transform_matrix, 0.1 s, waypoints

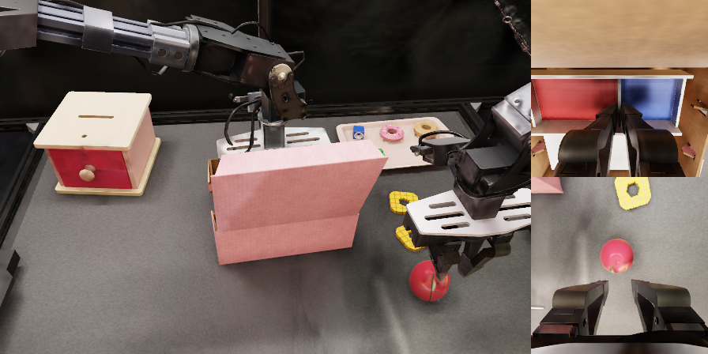R -25 -197 82, 0 -1 -100, 8 -100 1, 25. L 122 6 67, 1 -3 -100, -8 100 -3, 3. Camera -314 55 530, 73 -6 -69, -8 -100 0
right matrix: 0.997 0.079 0.000 -0.025 0.079 -0.997 -0.006 -0.197 0.000 0.006 -1.000 0.082; gripper: 0.025
left matrix: -0.997 -0.076 0.012 0.122 -0.077 0.997 -0.031 0.006 -0.010 -0.032 -0.999 0.067; gripper: 0.003

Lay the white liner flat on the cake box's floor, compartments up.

right matrix: 0.997 0.079 -0.001 -0.024 0.079 -0.997 -0.006 -0.197 -0.001 0.006 -1.000 0.081; gripper: 0.026
left matrix: -0.997 -0.080 0.005 0.120 -0.081 0.997 -0.006 0.011 -0.004 -0.006 -1.000 0.035; gripper: 0.000
